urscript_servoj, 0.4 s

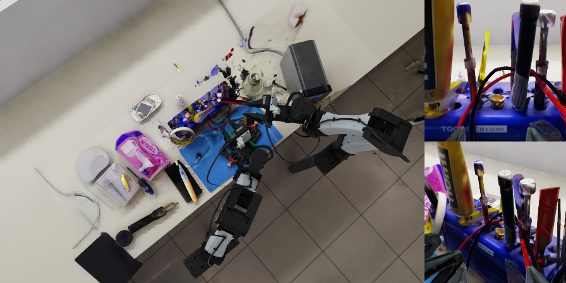R joints 27 78 21 50 -17 -2, 318 -94 170, 72 69 -13, 69 -72 -1, 34. L joints -63 119 47 70 -64 0, 329 -6 131, 100 2 -1, 2 -100 -2, 34. Camera 141 195 1373, 13 -10 -99, -61 -79 0
servoj([0.4735, 1.3673, 0.3610, 0.8758, -0.2902, -0.0306]) # right
rq_move(167) # right
servoj([-1.1042, 2.0783, 0.8288, 1.2267, -1.1189, 0.0002]) # left
rq_move(166) # left

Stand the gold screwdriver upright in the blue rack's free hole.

halt
